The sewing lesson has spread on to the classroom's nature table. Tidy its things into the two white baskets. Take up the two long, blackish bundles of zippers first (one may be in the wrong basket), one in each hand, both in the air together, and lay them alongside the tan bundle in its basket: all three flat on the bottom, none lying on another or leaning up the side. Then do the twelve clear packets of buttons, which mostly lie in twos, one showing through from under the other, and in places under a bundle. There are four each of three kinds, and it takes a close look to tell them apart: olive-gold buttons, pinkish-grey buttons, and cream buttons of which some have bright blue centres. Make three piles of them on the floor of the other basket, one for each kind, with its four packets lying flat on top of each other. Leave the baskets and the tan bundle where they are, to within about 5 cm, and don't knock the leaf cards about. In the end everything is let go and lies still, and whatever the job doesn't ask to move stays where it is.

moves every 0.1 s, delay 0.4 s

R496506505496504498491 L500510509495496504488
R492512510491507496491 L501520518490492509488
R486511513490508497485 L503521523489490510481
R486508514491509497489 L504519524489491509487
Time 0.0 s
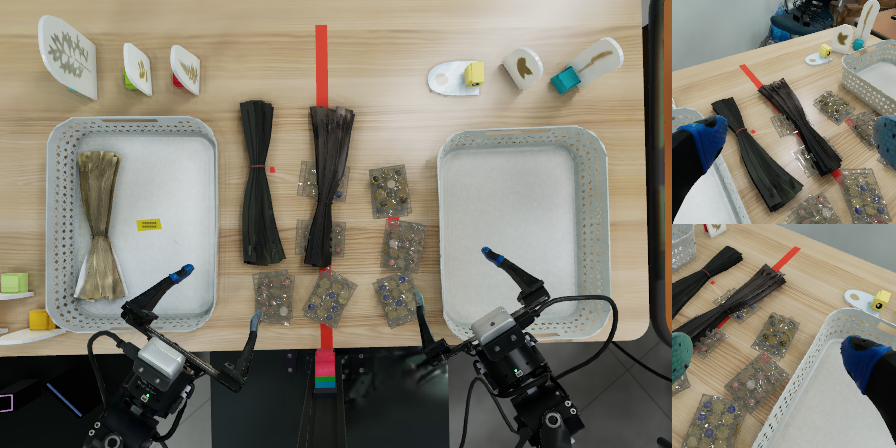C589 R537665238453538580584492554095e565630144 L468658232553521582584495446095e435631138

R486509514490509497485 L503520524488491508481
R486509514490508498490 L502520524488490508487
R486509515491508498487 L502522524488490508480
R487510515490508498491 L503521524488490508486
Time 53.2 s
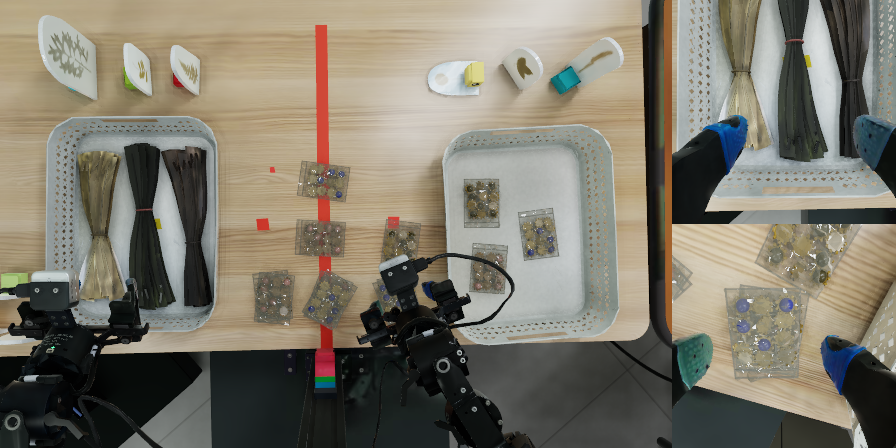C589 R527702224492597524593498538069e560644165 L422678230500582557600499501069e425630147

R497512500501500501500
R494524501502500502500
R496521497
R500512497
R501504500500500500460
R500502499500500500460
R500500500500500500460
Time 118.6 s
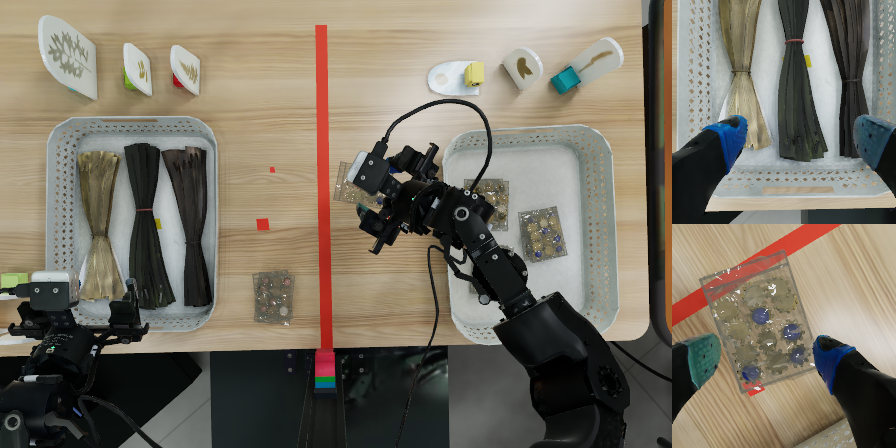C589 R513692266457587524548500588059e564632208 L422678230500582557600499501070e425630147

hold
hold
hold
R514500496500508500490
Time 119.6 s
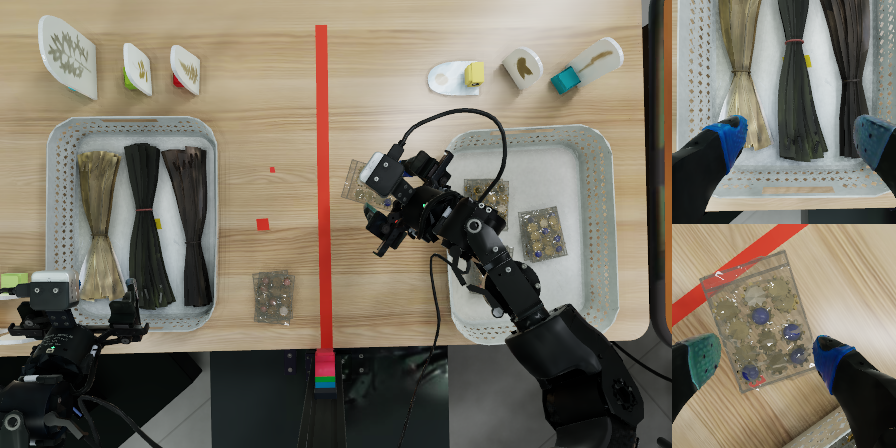C589 R517690265458586529557500582058e567632204 L422678230500582557600499501070e425630147

R536500488500519500490
R536501488500520499490
R535501488500520499490
R535501487500519499490
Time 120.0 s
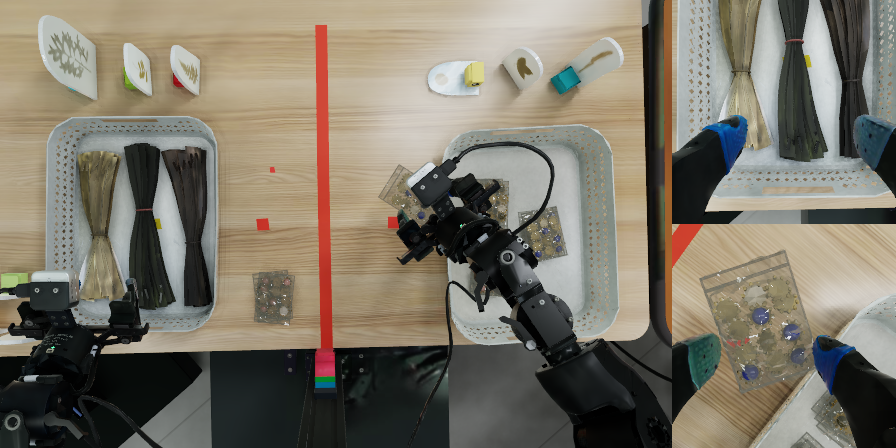C589 R533691261470587540579500561058e576630194 L422678230500582557600499501070e425630147

R536501487500519499490
R537503487500517499490
R537506487500515499490e504495483
R534506488500513499490e503497486
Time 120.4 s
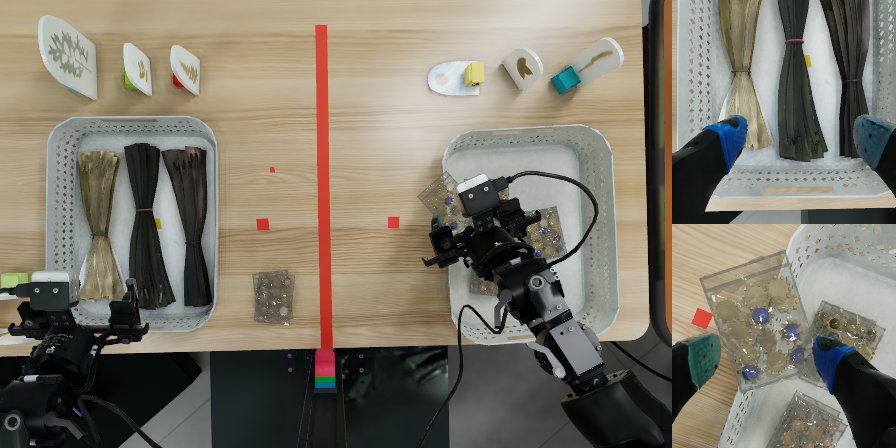C589 R546691258481587546592499540058e580627188 L422678230500582557600499501070e425630147

R535508488499511499490
R538510488499510498490
R540511487499511498490
R527508490499507499490
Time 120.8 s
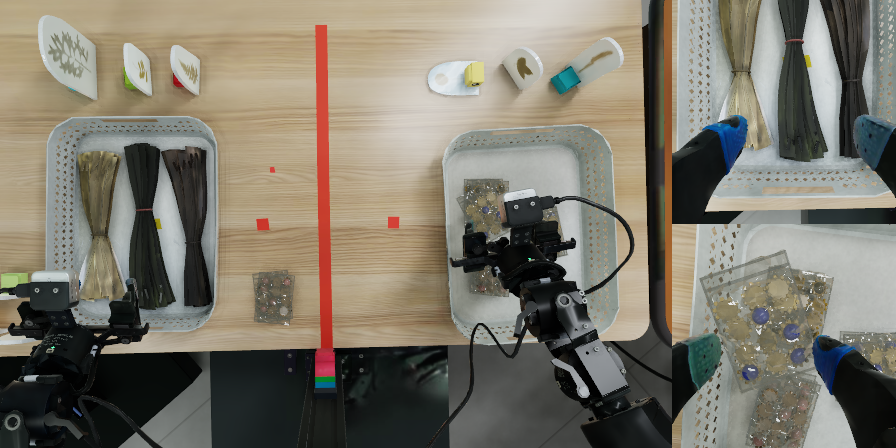C589 R559691254492586550598499518058e584624181 L422678230500582557600499501070e425630147

R524508491499506499490
R524508493500506499490
R526509491499506498490
R521507492499505499490
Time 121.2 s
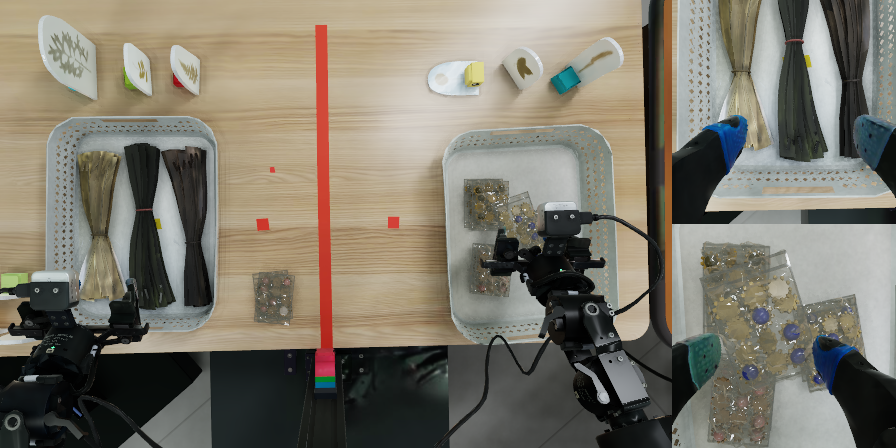C589 R574695250501587550600499501058e585622177 L422678230500582557600499501070e425630147

R517505494500504499490
R514504495500503499490
R510505496
R508506497500502499490
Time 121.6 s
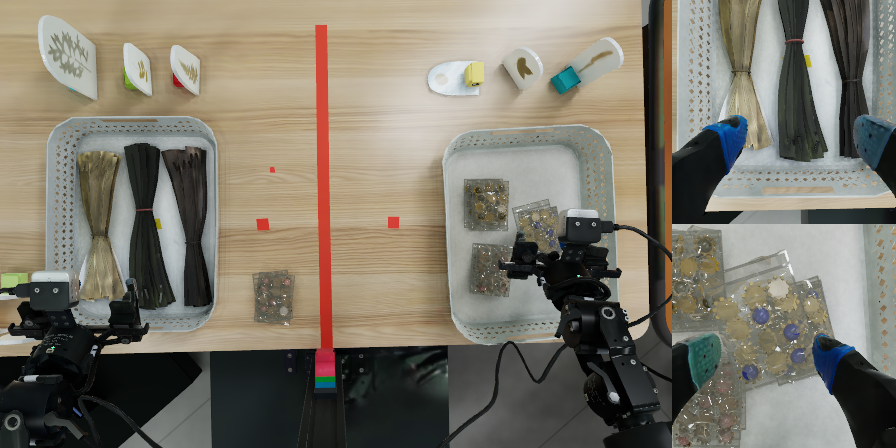C589 R582697248504587550600498494058e585621176 L422678230500582557600499501070e425630147

R507508497
R505509498
R503506498
R502504500
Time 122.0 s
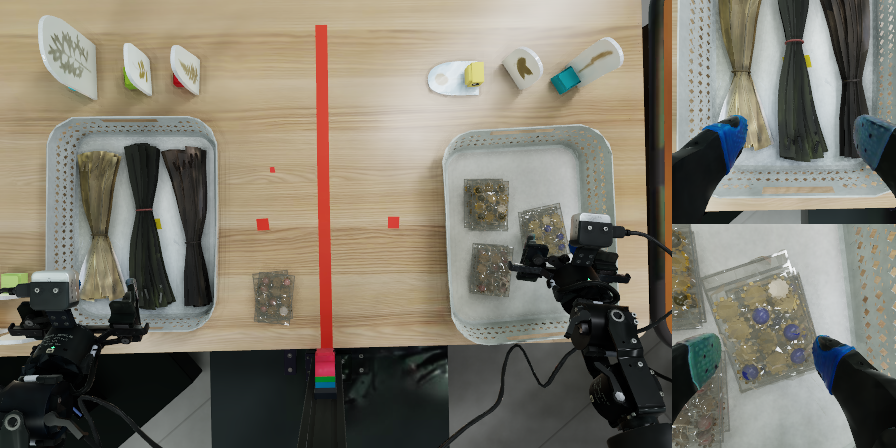C589 R586699247507586550600498491058e585622176 L422678230500582557600499501070e425630147

R501505500e496507499
R501505499499501500516e496507499
R501502500500501501516
R502501498499501500514
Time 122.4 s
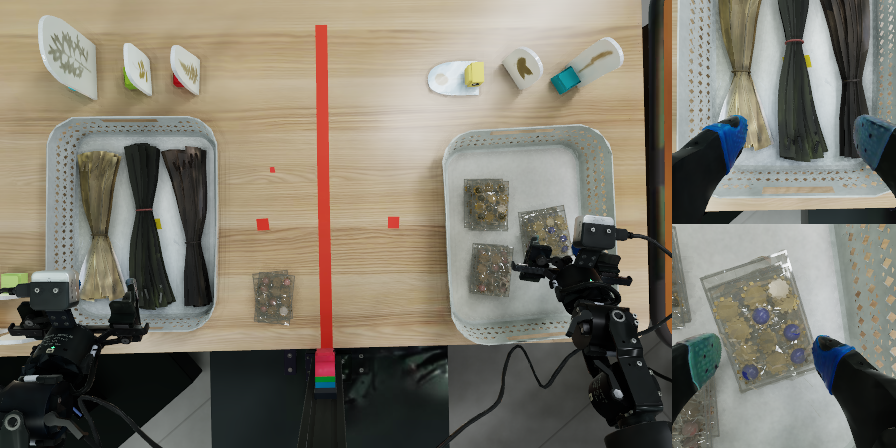C589 R588701246508586550599498489058e584623176 L422678230500582557600499501070e425630147

R501502498
R501502498
R501502498
hold
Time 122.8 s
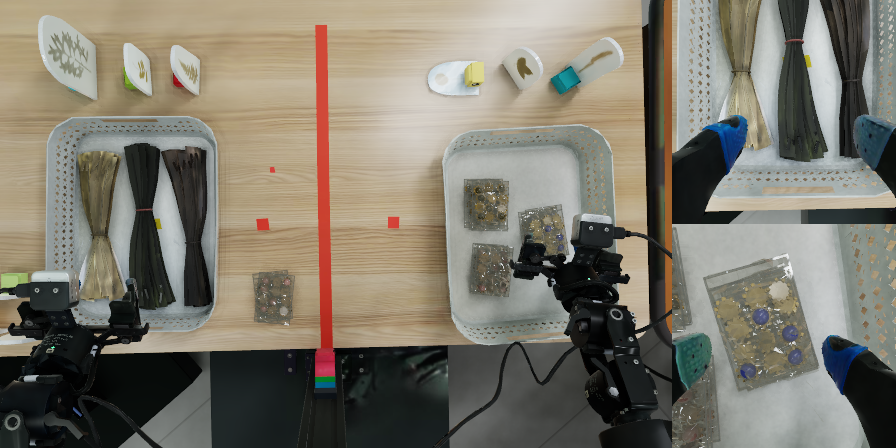C589 R587702247507586550599498489071e584624176 L422678230500582557600499501070e425630147

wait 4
R500483500
R500466500
R486466501501496500500
R470479499499494500500
R467492495497495502500
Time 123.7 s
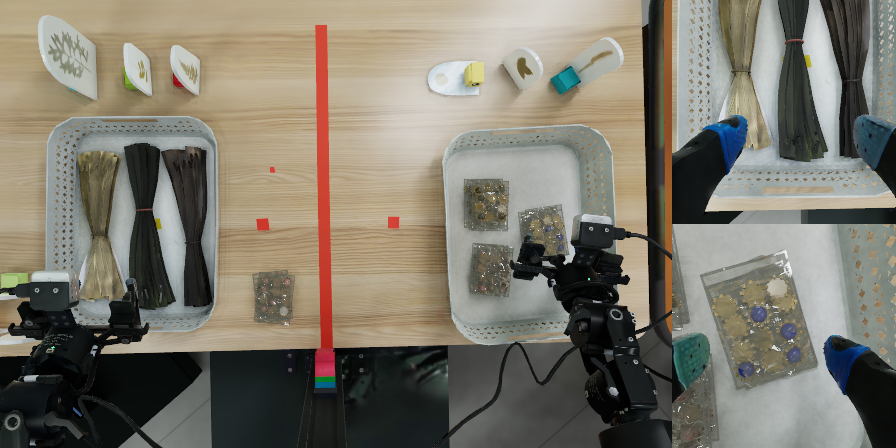C589 R588702246507587549599498489073e583624176 L422678230500582557600499501070e425630147

R467496496498495502500e497505496
R467498495498495501500e496508497
R459498495497494502500
R472498497498496501500
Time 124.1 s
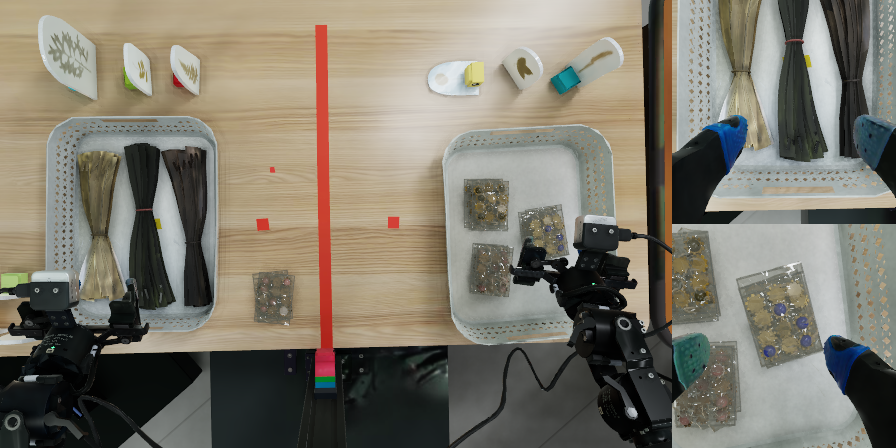C589 R582692245506587548600498491073e587617174 L422678230500582557600499501070e425630147

R471498499499496502500
R467498498498495501500
R458498496498493502500
R471497499499496502500
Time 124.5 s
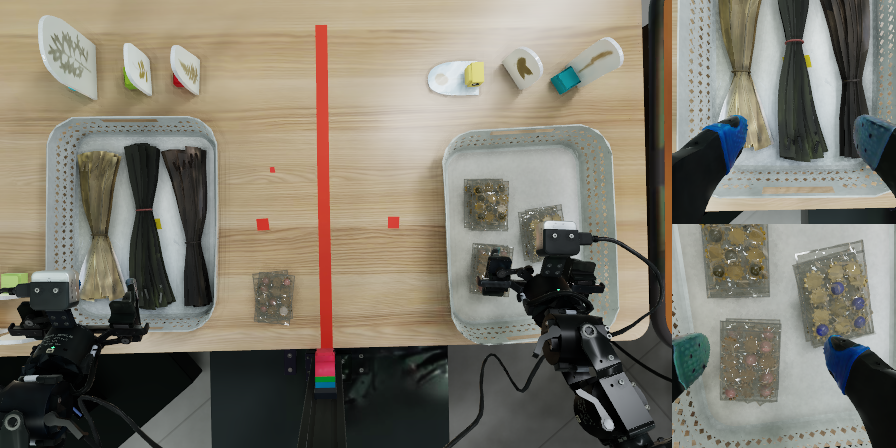C589 R570692242503590544600498497073e586620173 L422678230500582557600499501070e425630147

R472497499499496502506
R468497498498495501506
R458498496497493502500e486520504
R472497499499496501500e488516501
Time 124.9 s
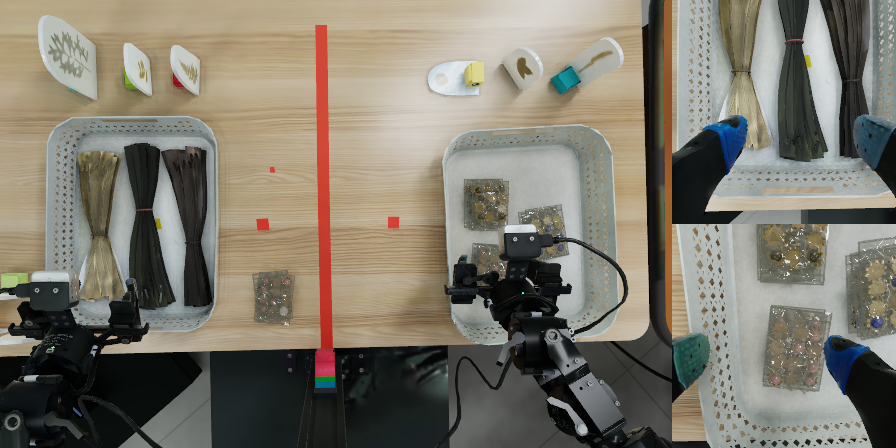C589 R558692239500592540600499503073e584623174 L422678230500582557600499501070e425630147

R472497499499497502500
R469498497499496501500
R458499496498494502500
R472499497498496501500e484517502
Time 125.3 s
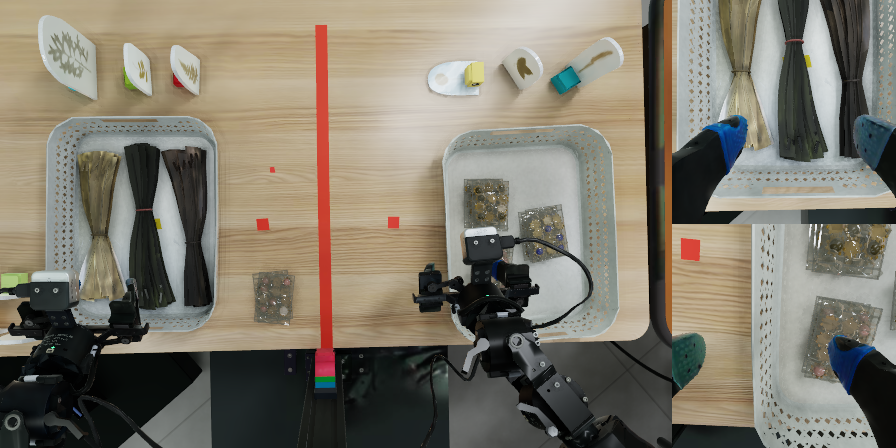C589 R546693237496593536600500510078e581629176 L422678230500582557600499501070e425630147

R473499499499496501500e481518500
R469502497499497501500
R460504494498497502500
R474502498
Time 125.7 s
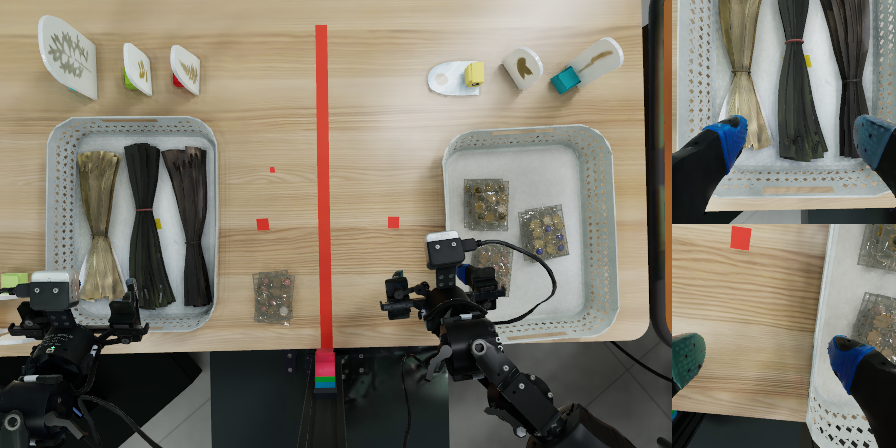C589 R537693235495594533599500514078e577634178 L422678230500582557600499501070e425630147

R475503498499497501500e476515497
R471505497e468518495
R460507492497498502500
R476505494498498501500
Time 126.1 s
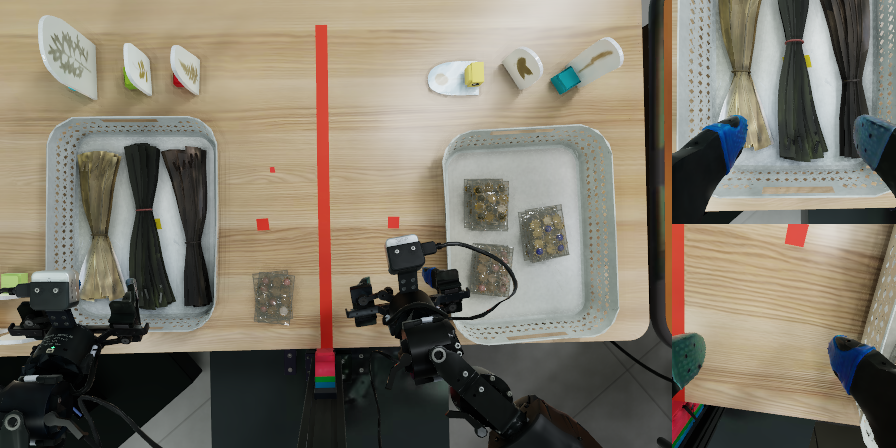C589 R524694233493595530598502518078e569641179 L422678230500582557600499501070e425630147

R476505496498497500500e475509497
R471505498e467511495
R460507492497497502500
R475506493497497501500
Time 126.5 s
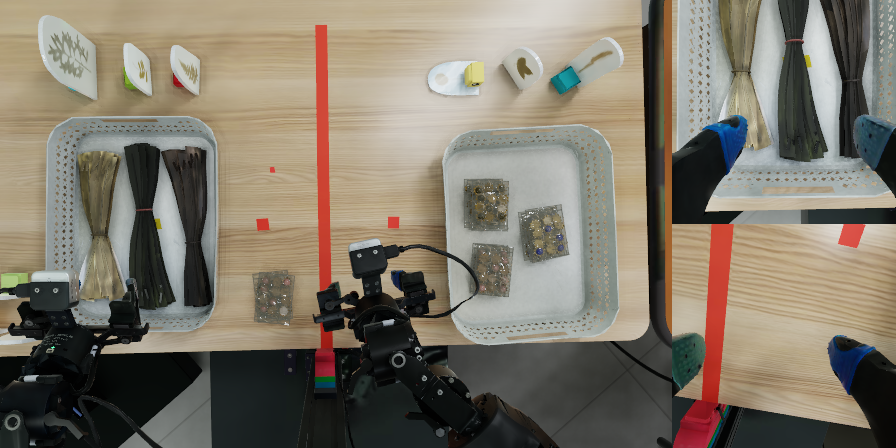C589 R511696230491596528598503522078e557647178 L422678230500582557600499501070e425630147

R477505496498498500505e476504498
R471505498500498499505e470503498
R464506493498497501500
R476506493498497500500
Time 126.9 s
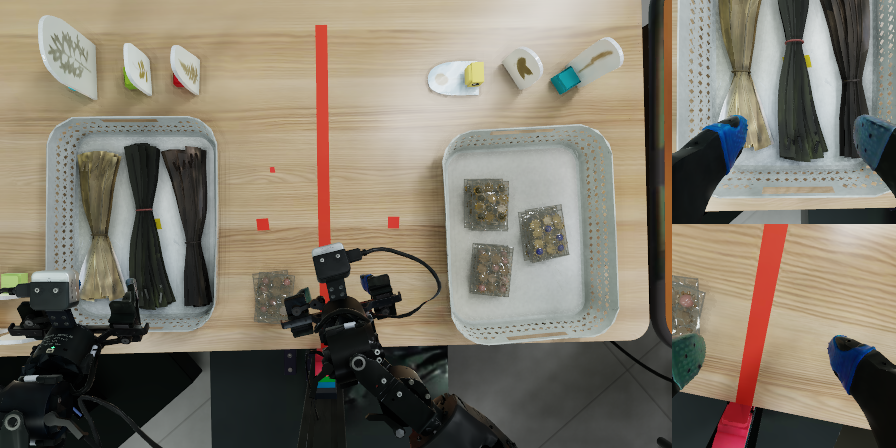C589 R500698228490596525597504525078e546650177 L422678230500582557600499501070e425630147

R481504498
R482503501500499500500
R481502500
R486502500
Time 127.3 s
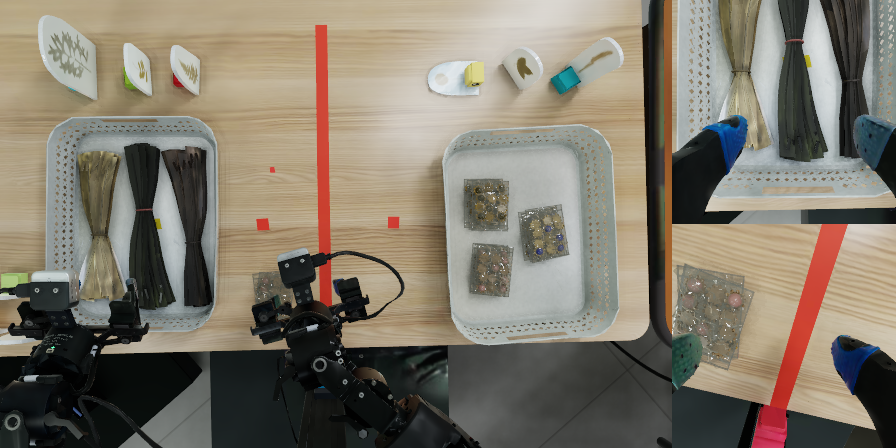C589 R490700226490597523596504528083e538651177 L422678230500582557600499501070e425630147

R489501501500499500500
R491501501
R492500502
R492500501501499500500
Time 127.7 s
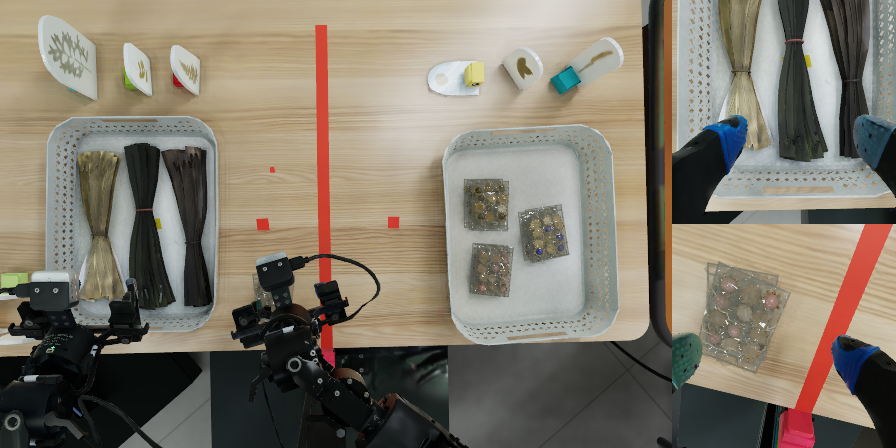C589 R483702224489597521596504529083e532651178 L422678230500582557600499501070e425630147

R492500502
R490500500500498500500
R491499499
R493498499
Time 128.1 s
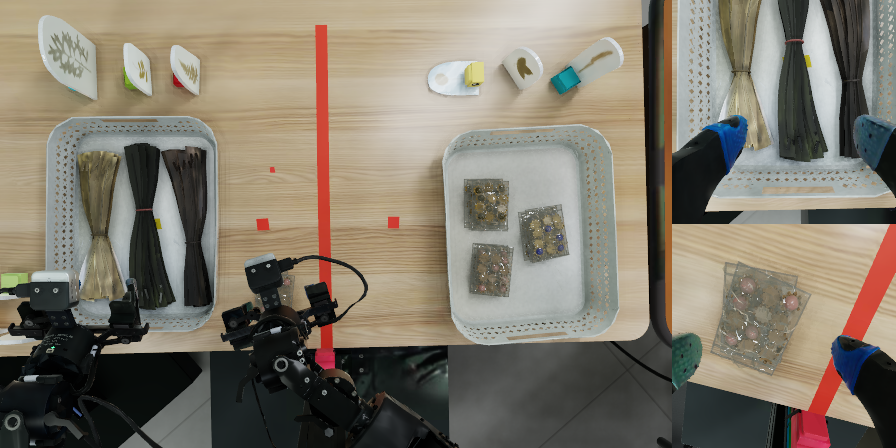C589 R480703223489597520595504530083e529650179 L422678230500582557600499501070e425630147

R496498500
R496498500
R497498500
R497498500
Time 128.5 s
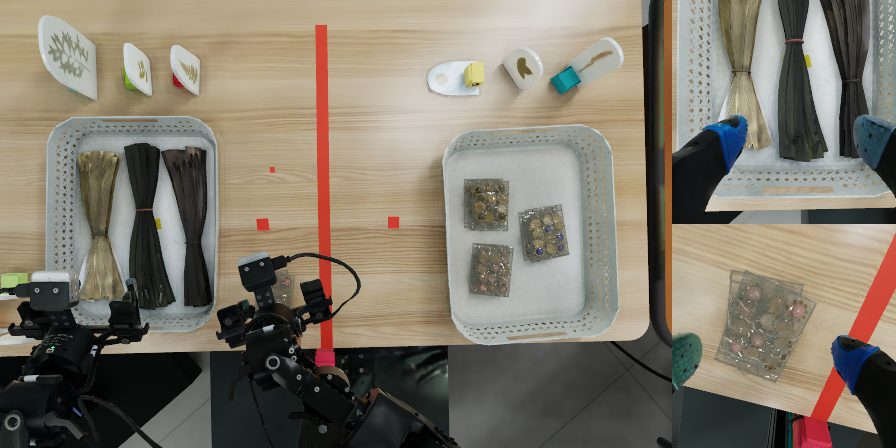C589 R478703224490597521595503531083e528650180 L422678230500582557600499501070e425630147

R497499500
R498499500
hold
hold
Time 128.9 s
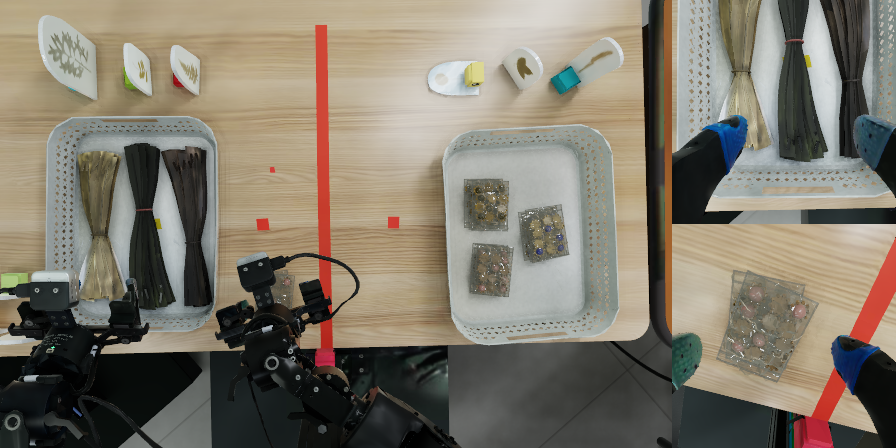C589 R478703224490597521595503531083e528650180 L422678230500582557600499501070e425630147

hold
R498511500500501501500
R498523500
R502521498
R505513499
R503505501501500499460
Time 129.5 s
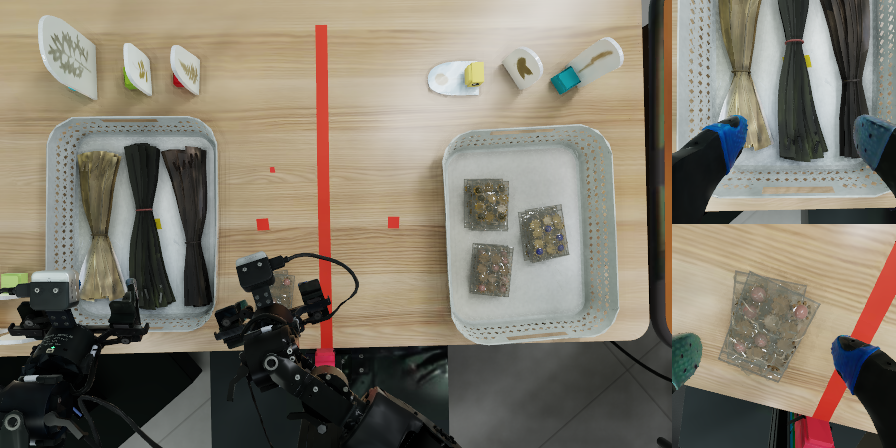C589 R477703224489597521595504531083e528650181 L422678230500582557600499501070e425630147

R504503501500500499460
R504502501500500499460
R504502501500500499460
R504502501500500499460
